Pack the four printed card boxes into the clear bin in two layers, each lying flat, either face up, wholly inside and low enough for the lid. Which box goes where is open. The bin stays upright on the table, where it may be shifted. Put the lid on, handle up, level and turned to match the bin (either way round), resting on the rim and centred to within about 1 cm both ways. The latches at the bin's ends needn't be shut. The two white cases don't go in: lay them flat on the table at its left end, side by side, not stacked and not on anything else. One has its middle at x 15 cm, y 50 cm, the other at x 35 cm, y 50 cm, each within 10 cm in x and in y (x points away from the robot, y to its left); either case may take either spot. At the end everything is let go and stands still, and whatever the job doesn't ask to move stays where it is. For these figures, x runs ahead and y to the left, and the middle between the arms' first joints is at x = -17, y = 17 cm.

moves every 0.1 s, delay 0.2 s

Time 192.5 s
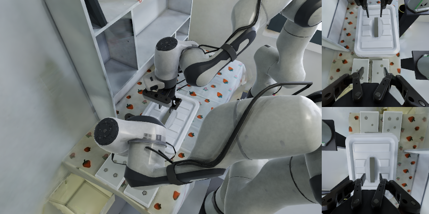C553 R510693388499600500411499546050e617582419 L484692338516594530588500453069e579578285

R505529499
R505520499
R505511499
R505505499
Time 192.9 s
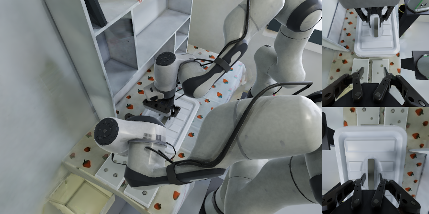C553 R510705388500600501411499545050e612584417 L484692338516594530588500453069e579578285

R505501499498501500490
R505500499498501500490
R506500499498501500491
R506500499
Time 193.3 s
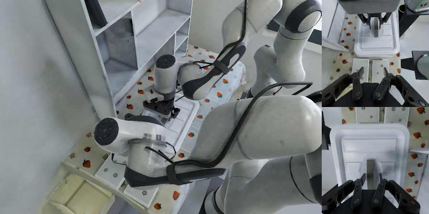C553 R510707388500600501411499545044e611584416 L484692338516594530588500453069e579578285

R506501499
R506500499
R506500499
R506500499
R506500499
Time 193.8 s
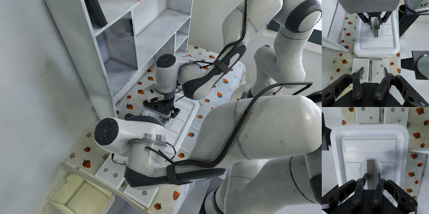C553 R510707388499600500411499546040e611584416 L484692338516594530588500453069e579578285

R505500499
R504500499500499499461
R502500499500499499461
R501500500500499499463
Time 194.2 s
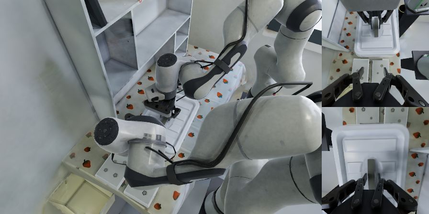C553 R511707388499600499412500547039e612584417 L484692338516594530588500453069e579578285

R498501502501499499478
R498501502501499499478
R498501502501499499478
R498501502
R498501502
R498501502
R498501502
R497501502
R497501502
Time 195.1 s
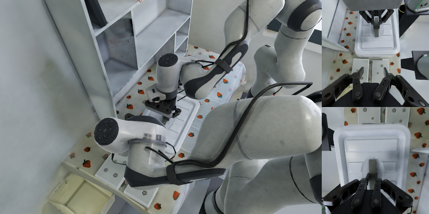C553 R512707387500600499411500546023e613584417 L484692338516594530588500453069e579578285

R496497501
R496492500
R494490497
R492489494
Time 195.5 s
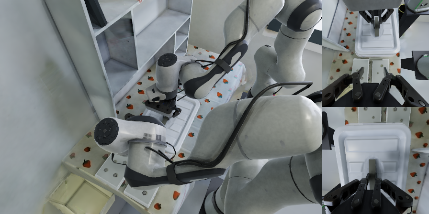C553 R512707388501600499411501546023e613584417 L484692338516594530588500453069e579578285

R491490494
R491491494
R492491494
R493491494
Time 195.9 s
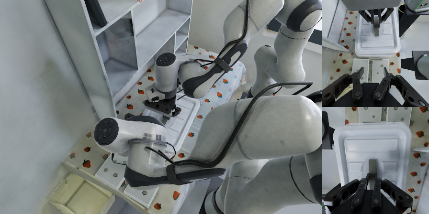C553 R512706388502600500411502546023e612584417 L484692338516594530588500453069e579578285

R493491494
R494492495
R496494496
R499497499
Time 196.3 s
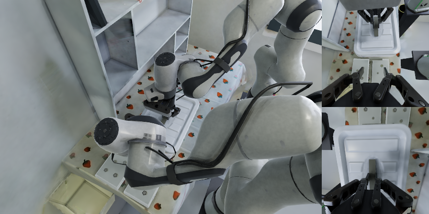C553 R511705387502600500411502545023e612584417 L484692338516594530588500453069e579578285

hold
hold
hold
hold
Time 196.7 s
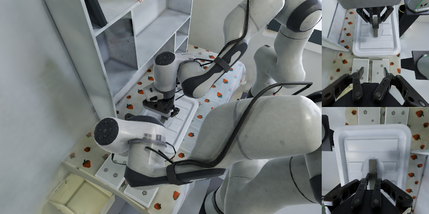C553 R510704386501600499411501546023e612584416 L484692338516594530588500453069e579578285

hold
hold
hold
R500501499
R498503497
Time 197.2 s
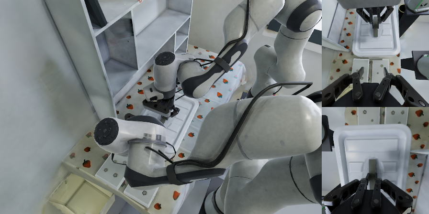C553 R510704387501600500411501546023e612584416 L484692338516594530588500453069e579578285

R498505496
R497507497
R497509498
R496511498
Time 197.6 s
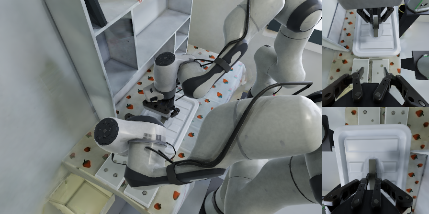C553 R510704386501600500411501546023e612584416 L484692338516594530588500453069e579578285

R496513498
R495513498
R494511498
R494508498
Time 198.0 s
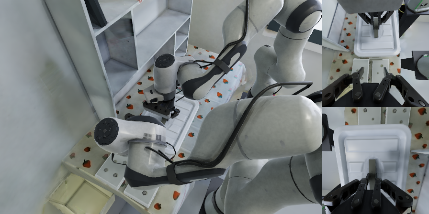C553 R511706386502600500411502546023e611584416 L484692338516594530588500453069e579578285

R494506498
R494505498
R494505498
R494505498
R495505499
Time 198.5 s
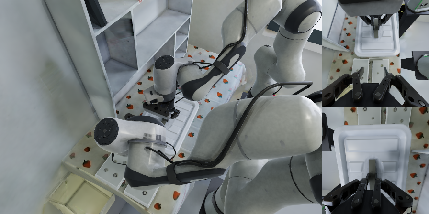C553 R511707386502600500411502546023e610585416 L484692338516594530588500453069e579578285

R496504499
R498504500
R499503500
R499503500
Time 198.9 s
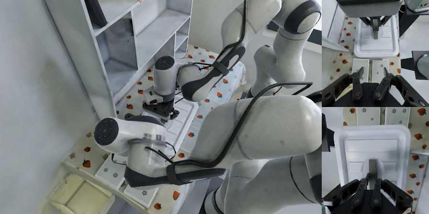C553 R510708386501600500411501546023e610585415 L484692338516594530588500453069e579578285

R499503500
R499503500
R499503500
R499503500
R499503500
R500503500
R500503500
R500503500
R500503500500500500524
R500503500500500500524
R500503500500500500524
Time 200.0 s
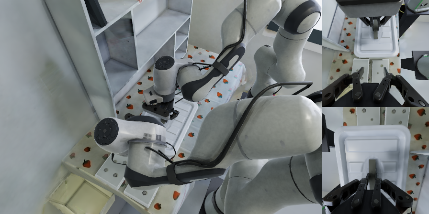C553 R509708385500600500411500546023e610585415 L484692338516594530588500453069e579578285

R503503501500500499513
R506501501
R506501500
R506501501
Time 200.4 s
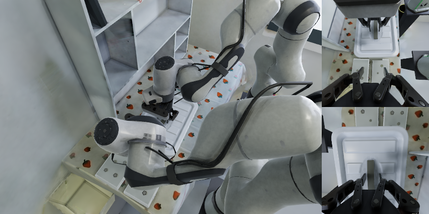C553 R508708385499600500411499546046e610585415 L484692338516594530588500453069e579578285

R506501501
R506501501
R506501501
R506501501
R506499501
R506498501
R506483501
R506469501
R507450504
R509431507
R511422509
R513420512
R514439512
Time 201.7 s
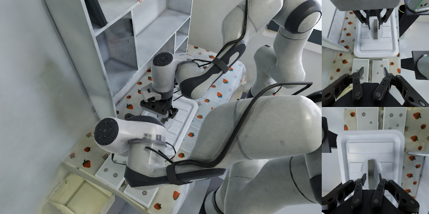C553 R507701385500600500411500546046e611584416 L484692338516594530588500453069e579578285

R513458511
R512475509
R510484508
R510486507
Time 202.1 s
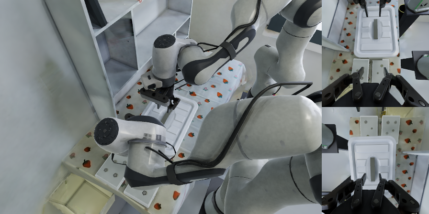C553 R508687386499600498412500547046e617582419 L484692338516594530588500453069e579578285

R510486507
R508485506
R506486504
R504489502
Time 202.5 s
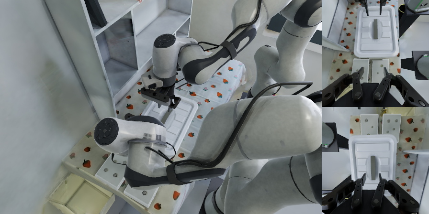C553 R509687387500600500411501546046e618581419 L484692338516594530588500453069e579578285

R502495501
hold
R500504500
R500505500
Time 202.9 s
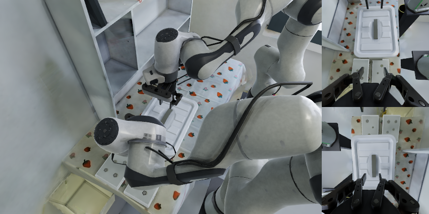C553 R511682388500600500411500546046e621581420 L484692338516594530588500453069e579578285

R500505500
R499504499
R498503499
R497502499
R497502499
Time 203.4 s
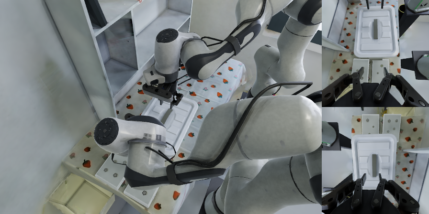C553 R511683388501600500411501546046e621581420 L484692338516594530588500453069e579578285

R497502499
R497502499
R497502499
R497501499
R497501499
R498500499
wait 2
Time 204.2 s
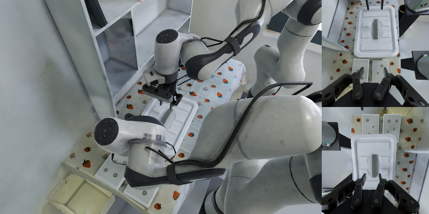C553 R511684388500600500411500546046e621581420 L484692338516594530588500453069e579578285

hold
hold
hold
hold
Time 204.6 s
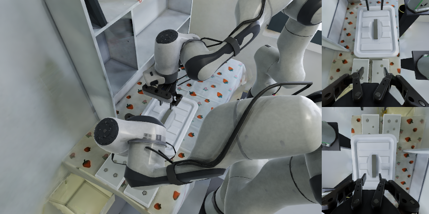C553 R511684388500600500411500546046e620581420 L484692338516594530588500453069e579578285

done
